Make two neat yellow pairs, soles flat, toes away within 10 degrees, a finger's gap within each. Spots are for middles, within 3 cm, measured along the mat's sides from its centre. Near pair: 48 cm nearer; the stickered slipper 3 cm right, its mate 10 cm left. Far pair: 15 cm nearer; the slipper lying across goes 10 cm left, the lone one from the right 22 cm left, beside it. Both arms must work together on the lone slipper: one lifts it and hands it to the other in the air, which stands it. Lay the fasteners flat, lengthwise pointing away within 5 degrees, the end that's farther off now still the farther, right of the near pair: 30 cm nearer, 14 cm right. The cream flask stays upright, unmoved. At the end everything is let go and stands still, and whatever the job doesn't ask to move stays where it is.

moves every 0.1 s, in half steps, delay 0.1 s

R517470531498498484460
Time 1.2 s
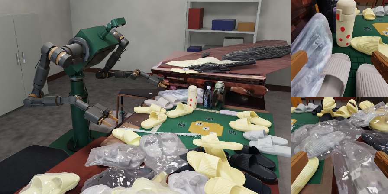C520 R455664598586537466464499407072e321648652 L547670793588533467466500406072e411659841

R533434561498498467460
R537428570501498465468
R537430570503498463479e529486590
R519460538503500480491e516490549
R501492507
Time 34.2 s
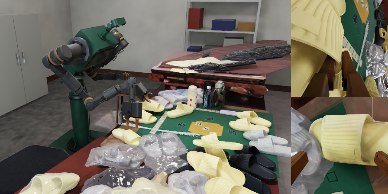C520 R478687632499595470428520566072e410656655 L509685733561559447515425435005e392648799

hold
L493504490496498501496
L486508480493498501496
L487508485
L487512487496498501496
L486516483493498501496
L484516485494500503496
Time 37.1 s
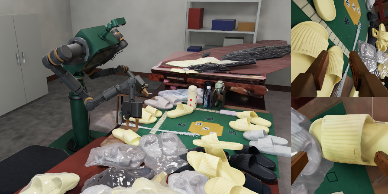C520 R478687632499595470428520566072e410656655 L505671737562557446513425435022e388645798

L516516501520508489500e513508493
L527520501528512483500e520512489
L537524503538516479500e527514484
L544526504545518474500e532516481
L550528504551520471500e535516481
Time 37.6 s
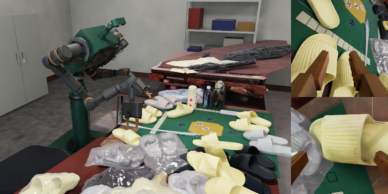C520 R478687632499595470428520566072e410656655 L511677737565561454493444417022e392647796

L555528507556524471500e541516479
L561526510562526471500e547516476
L565524511568526471500e549514473
L569520509571528471500e552514470
L571516508571530474500e555512470
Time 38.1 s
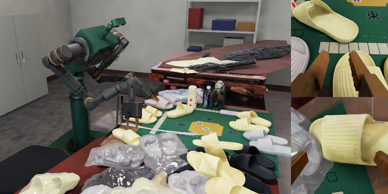C520 R478687632499595470428520566072e410656655 L527685740574563475463506407022e404651789

L569514507572532478500e555508470
L571508505572530481500e556506469
L568504502571530483500e554502469
L564502501569530484500e551500471
L557502497568528488500e548498471
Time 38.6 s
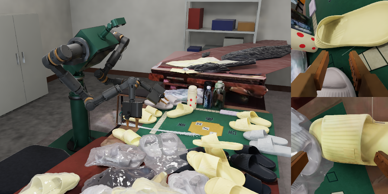C520 R478687632499595470428520566072e410656655 L545688742581558495447569450022e418653781

L552500495564526493500e547494473
L548496491558526493500e542494474
L544494490552524493500e538492479
L535496490545520497500e534492480
L531494489538516498500e530492481
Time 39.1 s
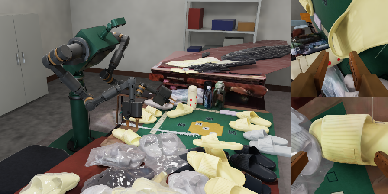C520 R478687632499595470428520566072e410656655 L558688741585552506448585509022e429651775

L524496490530512498500e523494486
L516496493521510498500e514496491
L510498496513506499500e507498496
L504500499e504500499
hold
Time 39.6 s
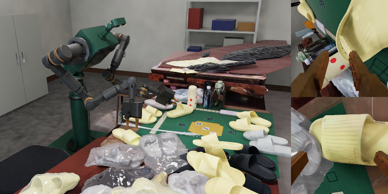C520 R478687632499595470428520566072e410656655 L562688739587549509451581532022e434650772

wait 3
L511504500
L521510501497498500500
L525510503
L525510503
L525510503
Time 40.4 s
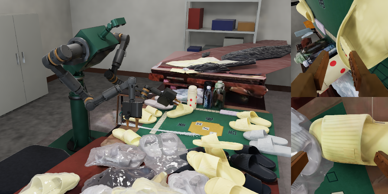C520 R478687632499595470428520566072e410656655 L566690739587549509451581532022e438651772

L525512503
L517506503
L517506503
L520512503
L524512504
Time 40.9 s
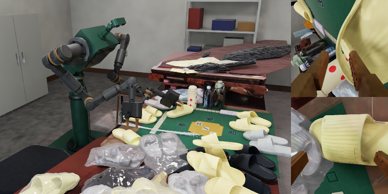C520 R478687632499595470428520566072e410656655 L572693739587549509451581532022e444652774

L525512503
L523510503
L511504503500498500478
L503498500500498500478
L500498500500500500487
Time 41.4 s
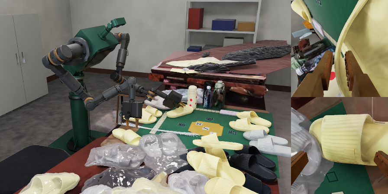C520 R478687632499595470428520566072e410656655 L577695740587549509451581531007e449652775

hold
hold
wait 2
L500486500
L500470500
L508458472500514500500
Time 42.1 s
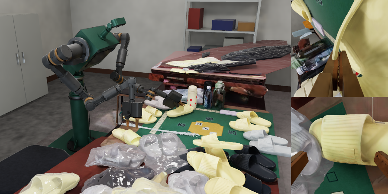C520 R478687632499595470428520566072e410656655 L577693740586550509450581531000e449651774

L515450445500528500500
L508470466500518500500
L503492494
hold
hold
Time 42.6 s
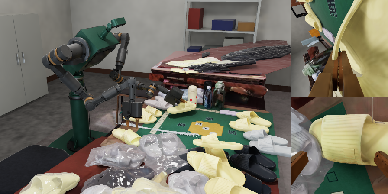C520 R478687632499595470428520566072e410656655 L579686733587550499454581538000e448650771

hold
L501500487500510500500
L506500475500520500500
L506500477500520500500
L506500477500522500500
L507500473499524499500
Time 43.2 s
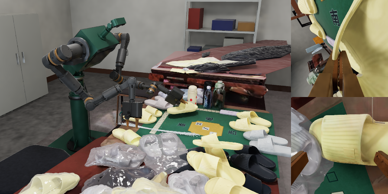C520 R478687632499595470428520566072e410656655 L580686729586550487460580544000e449651773

L507500479499520499500
L506500477500520500500
L507500473500524500500
L506498477500522500500
L507498479500520500500
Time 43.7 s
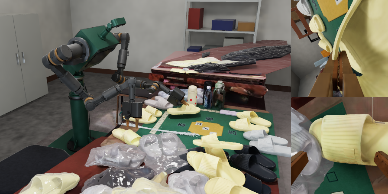C520 R478687632499595470428520566072e410656655 L581687722581550468470581551000e454655781

L507498473500522500500
L506498477501522499500
L506502480500522500500
L506504477500522500500
L507504479501520499500
